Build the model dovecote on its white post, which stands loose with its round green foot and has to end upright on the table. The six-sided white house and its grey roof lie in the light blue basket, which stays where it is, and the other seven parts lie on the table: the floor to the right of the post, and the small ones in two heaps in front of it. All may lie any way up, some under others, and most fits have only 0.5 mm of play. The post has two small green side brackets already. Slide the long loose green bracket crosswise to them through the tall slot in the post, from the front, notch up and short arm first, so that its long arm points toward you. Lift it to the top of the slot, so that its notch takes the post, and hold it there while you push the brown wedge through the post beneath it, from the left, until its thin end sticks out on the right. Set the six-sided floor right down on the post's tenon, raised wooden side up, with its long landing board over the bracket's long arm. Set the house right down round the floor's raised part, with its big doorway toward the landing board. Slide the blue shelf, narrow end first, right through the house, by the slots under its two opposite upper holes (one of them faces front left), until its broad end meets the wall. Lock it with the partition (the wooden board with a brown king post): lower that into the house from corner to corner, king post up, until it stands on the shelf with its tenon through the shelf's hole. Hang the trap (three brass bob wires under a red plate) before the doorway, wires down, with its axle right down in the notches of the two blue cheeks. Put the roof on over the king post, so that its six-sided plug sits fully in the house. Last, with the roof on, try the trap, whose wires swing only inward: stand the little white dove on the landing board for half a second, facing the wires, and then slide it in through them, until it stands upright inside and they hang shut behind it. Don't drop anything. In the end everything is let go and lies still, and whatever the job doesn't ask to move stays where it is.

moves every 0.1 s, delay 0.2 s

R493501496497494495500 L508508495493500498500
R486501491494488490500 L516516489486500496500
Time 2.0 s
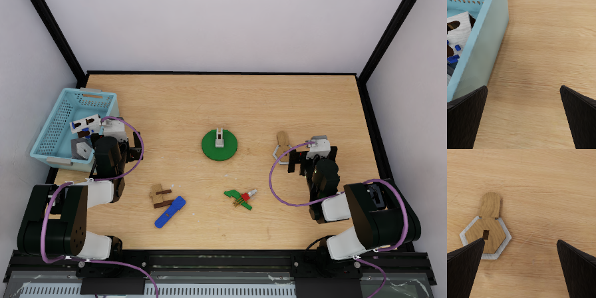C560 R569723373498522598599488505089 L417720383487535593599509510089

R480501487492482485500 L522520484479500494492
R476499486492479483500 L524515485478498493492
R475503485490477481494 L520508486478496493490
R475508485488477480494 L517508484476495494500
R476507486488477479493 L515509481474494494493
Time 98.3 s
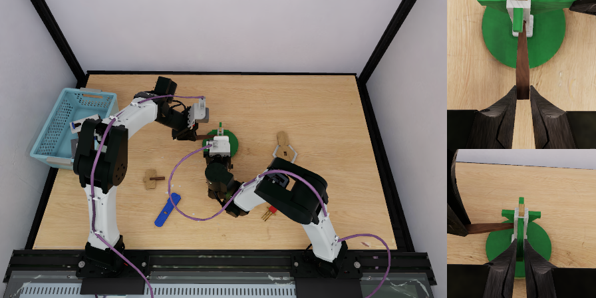C560 R498717378500502600600495500007 L480725390572569503503502400015

R497500499 L500517503
R497500499 L500518503
R497500499 L500518503
R497500499 L500518503
R497500499 L500518503
R497500499 L500519503
R497500499 L500519503
R497500499 L500519503
R497500499 L500519503
R497500499 L500519503
R497500499 L500518503
R497500499 L500517503
R497500499 L500517503
R497500499 L499517503
R497500499 L499516503
R497500499 L499515502
R497500499 L498515502
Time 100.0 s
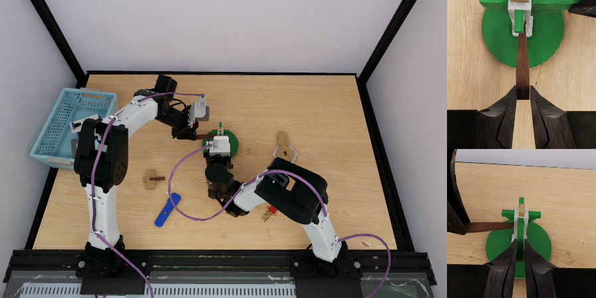C560 R498717378500502600600495500007 L480724390571570503503501400015

R497500499 L498515502
R497500499 L498515502
R497500499 L498515502
R497500499 L498515502
R497500499 L498515502
R497500499 L498515502
R497500499 L498515502
R497500499 L498515502
R497500499 L498515502
R497500499 L498515502
R497500499 L498515502
R497500499 L498515502
R497500499 L498515502
R497500499 L498515502
R497500499 L498515502
R497500499 L497515502
R497500499 L497516502
R497500499 L496516502
R497500499 L496515502
R497500499 L495515503
R497500499 L496516502
R498500499 L496516502
R497500499 L496516502
R497500499 L495516502
R497500499 L495516502
R497500499 L495516502
R497500499 L496516502
R497500499 L496516502
R498500499 L496516502
R497500499 L495516502
R498500499 L495516502
R497500499 L496516502
R497500499 L496516502
R497500499 L494516502
R497500499 L493515502
R497500499 L492515502498501501490
R497500499 L491515502498502501490
R497500499 L491515503498502498490
R497500499 L491516503498503495490
R498500499 L491517502497503492490
R498500499 L492518502496503490490
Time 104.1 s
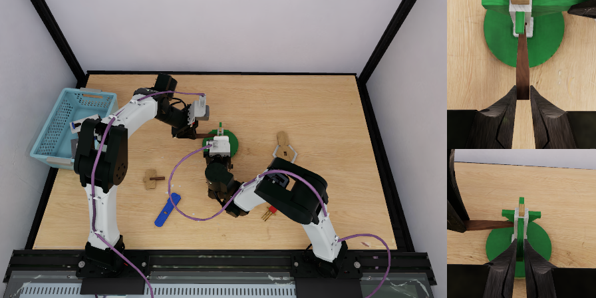C560 R498717378500502600600495500007 L480723391572570503501502400015

R498500499 L492519501496502492490
L492519500496501493490
L492518500496501495490
L493518500496501496490
L492519500496500496490
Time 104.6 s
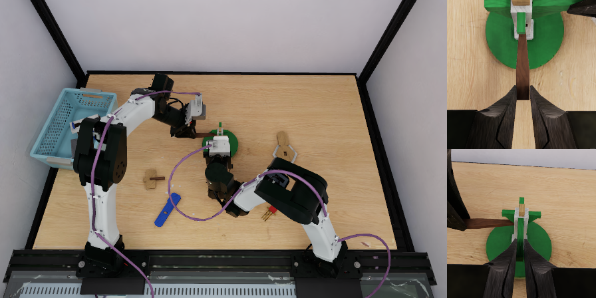C560 R497717378499502600600495501007 L479723391575566501499503400015

L492519500496500496490
L493518499496500497490
L493516499
L493514498498499503490
L493513497498499505490
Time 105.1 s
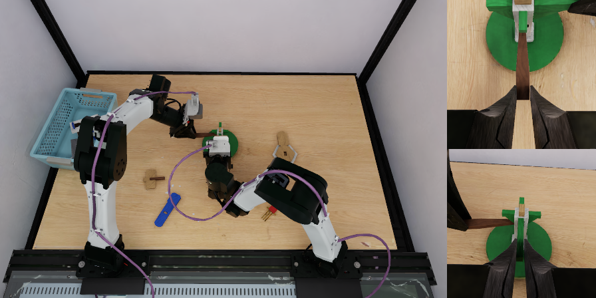C560 R497717378499502600600495501007 L479724392580560499498501400015

L493512496498499505490
L493512496497498506490
L493512496497498506490
L493511496497498506490
L493510495497498506490
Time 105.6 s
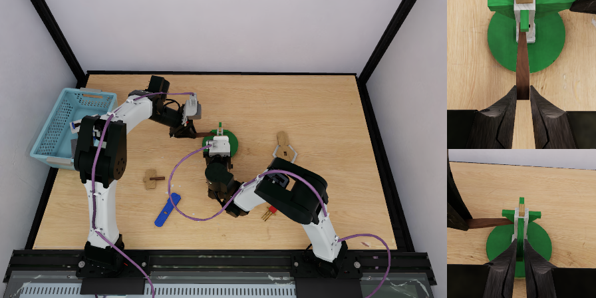C560 R497717378499502600600495501007 L479724392581559499497502400015

L494510495497498506490
L494509495497498505490
L495507495497499504490
L497504496497499503490
R503501501 L499502496497500502490
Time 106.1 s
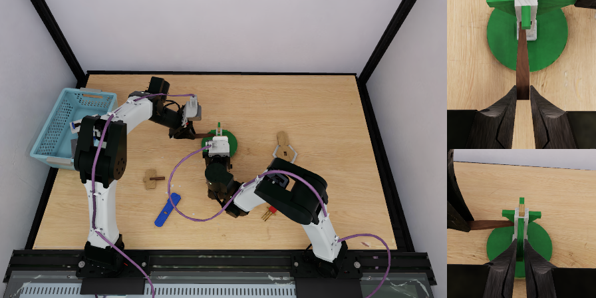C560 R496717378498502600600495502007 L478726392579561500498502400015

R504501501 L499501496
R504501501 L500500497
R505501501 L501499498
R505501502500503500494 L502497499
R506501502500503500494 L502496501
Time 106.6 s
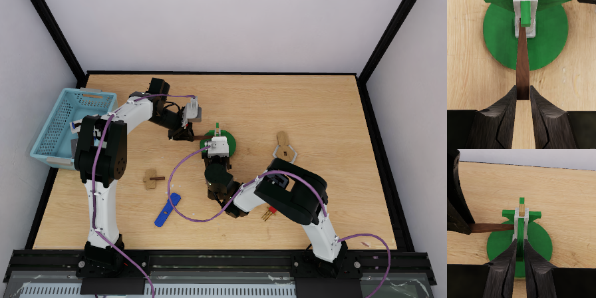C560 R495717377496502600600495504008 L477728391577563499499500400015

R506501502500503500494 L503495502
R506501502500503500494 L502495502
R506501502500503500494 L503495502
R506501502500503500494 L502495502
R505501502500503500494 L502495502
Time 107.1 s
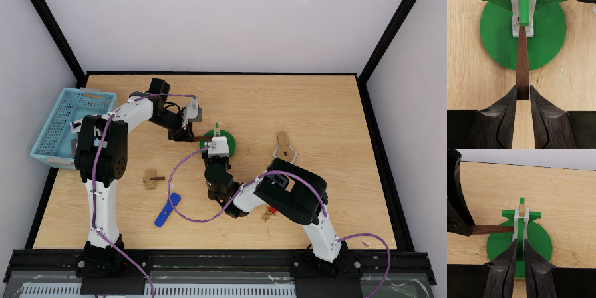C560 R495717377496502600600495504008 L477728391577564498499498400015

R504501501 L501496502
R503501501500502500494 L500496502
R502501501 L499496501
R500501500500500500494 L498495501
L498496501502500496490
L498496500502499494490
L498497500502499491490
L498497500502499489490
L498496500502499488490
L498495500502499488490
L498494500501499490490
L498493499501499492490
